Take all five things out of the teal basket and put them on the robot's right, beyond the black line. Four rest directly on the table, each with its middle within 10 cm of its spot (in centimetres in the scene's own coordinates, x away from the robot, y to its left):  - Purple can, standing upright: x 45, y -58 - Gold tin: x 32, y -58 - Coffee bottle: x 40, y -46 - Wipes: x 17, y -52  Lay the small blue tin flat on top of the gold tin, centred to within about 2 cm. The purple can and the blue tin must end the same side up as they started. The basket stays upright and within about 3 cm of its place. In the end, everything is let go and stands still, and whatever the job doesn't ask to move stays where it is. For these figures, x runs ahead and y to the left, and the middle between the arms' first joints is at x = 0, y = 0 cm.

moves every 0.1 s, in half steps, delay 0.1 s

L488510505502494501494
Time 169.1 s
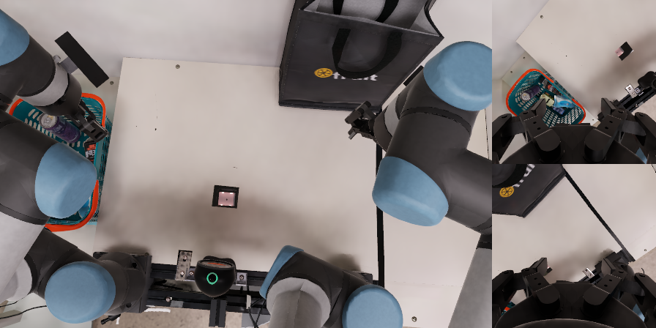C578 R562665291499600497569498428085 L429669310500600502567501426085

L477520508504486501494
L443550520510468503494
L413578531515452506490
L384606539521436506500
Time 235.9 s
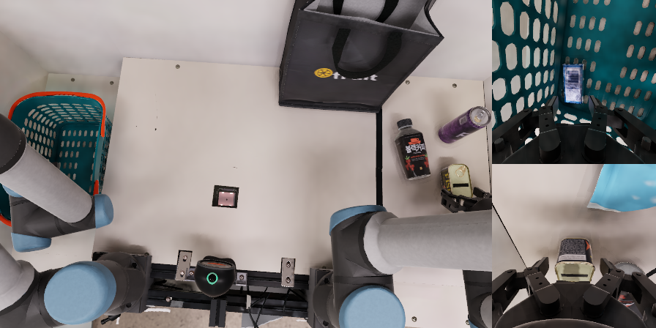C578 R649748286498583556400500497080 L360778281477597493596523514048

R500422471 L485564496
R499410467 L486558496
R498414468 L490540497
R498420470 L494524498
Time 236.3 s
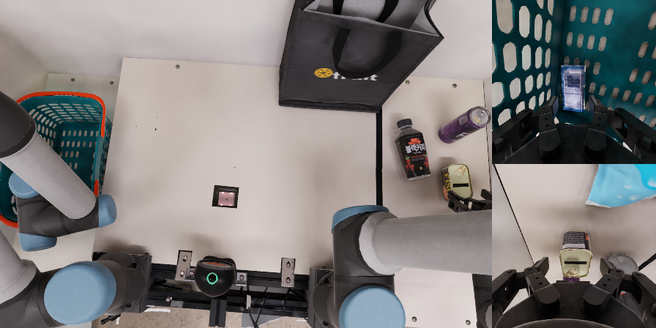C578 R649740283498583556400500497080 L359786281476597492596525513048

R500436477 L496512499500500500460
R500450484 L498506499500500500460
R501468488 L500502500500500500460
R500480492
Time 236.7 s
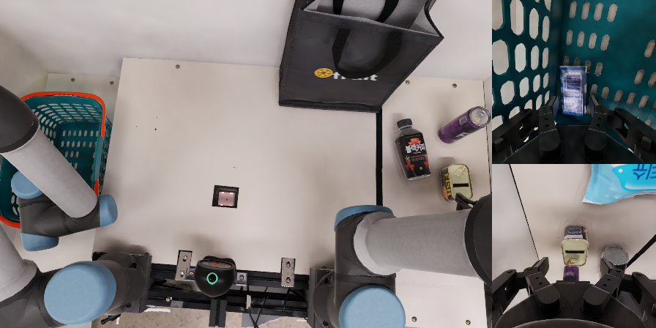C578 R649732280498583556400500497080 L358788281476597492596525513044

R502490494 L500500500500500500460
R501494496 L501496498500500500462
R501496498 L501496498500500500462
R501496498 L502496499500500500462
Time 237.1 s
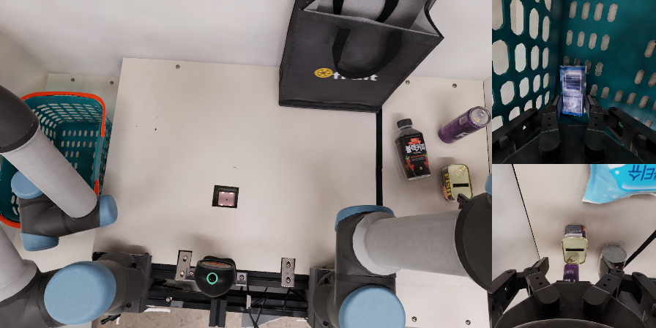C578 R649730280498583556400500497080 L358788281476597492596525513038

L502496499
hold
hold
hold
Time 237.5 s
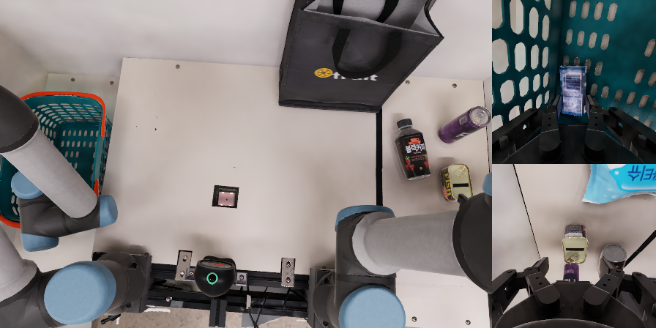C578 R649730279498583556400500497080 L358788281476597492596525513038

hold
hold
hold
hold
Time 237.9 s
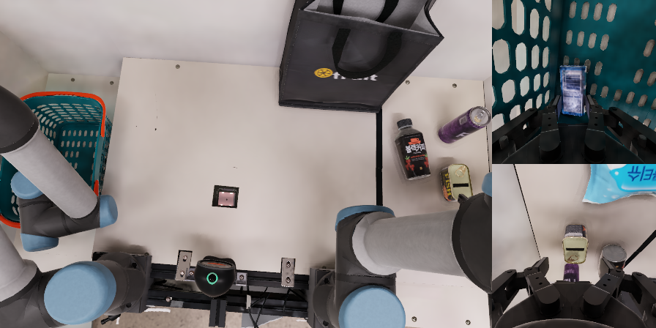C578 R649729279498583556400500497080 L358787281476597492596525513038

R487502509500494500500 L502484501
R474500518498490501500 L504468501
R439498544494474500500 L509424505
R404496565489460501500 L514384508
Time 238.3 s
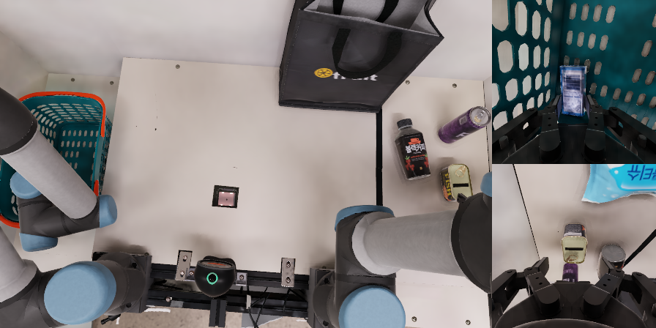C578 R648730280497583555400500495080 L359785281476597492596525513038

R371494588489444501500 L519344513
R346494602489434501500 L525318515
R330492608491428504500 L527300515
R322492610493426504500 L529292514
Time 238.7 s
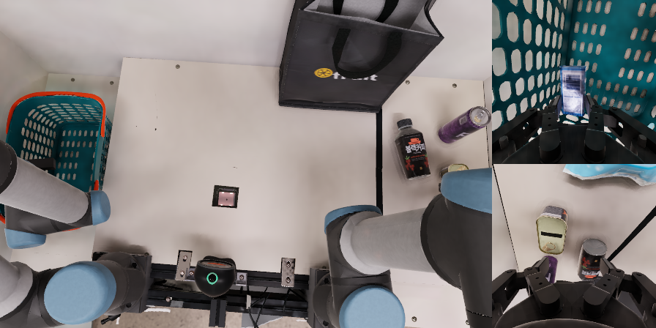C578 R635729290486585550403499475080 L361769283476597492596525513038

R314490606497426505500 L535290516
R310490600498428508500 L540288519501504498490
R303490592502430509500 L568314531499520496490
R301488585504434509500 L594340542498538491490
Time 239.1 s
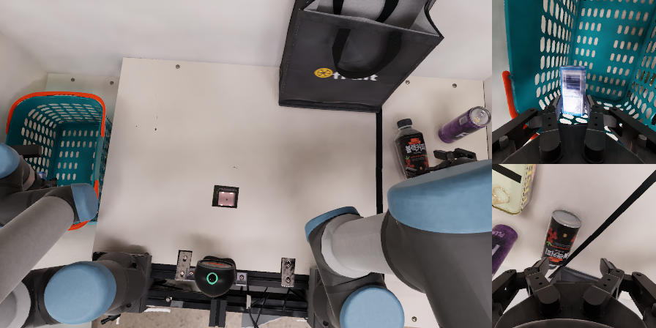C578 R613728303470586541415496447080 L365744285476597492596525513038

R297488576506438510484 L632386556497562489490
R295488569508442510484 L660426568498580485490
R292488558508446510484 L683458576498594485490
R290490551510450511490 L696480579498602485490
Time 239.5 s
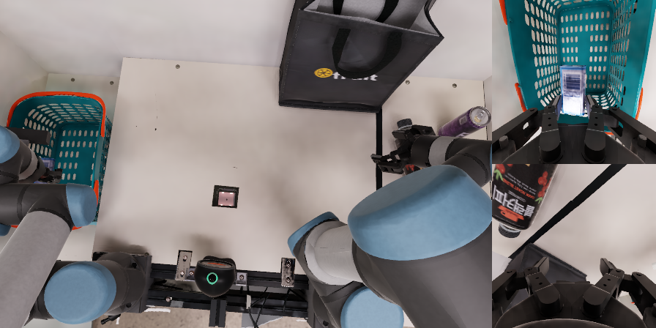C578 R589727313457584533432494427076 L379728291479598496597521491038

R286490540510456511491 L702494581499608487490
R285492531510460511500 L706504580499610487490
R281492520510464511500 L709510579503612490490
R281492514508468510500 L711516577502612492490
